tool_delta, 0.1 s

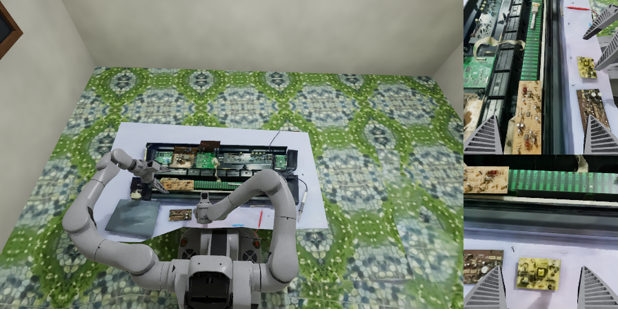R -123 1331 491, -8 93 37, 100 6 7, 108. L -333 1231 623, 54 84 6, 2 6 -100, 118. Camera 1416, 2 84 55, 100 -2 0

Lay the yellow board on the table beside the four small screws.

R512513465499500499512 L500500500500500500502
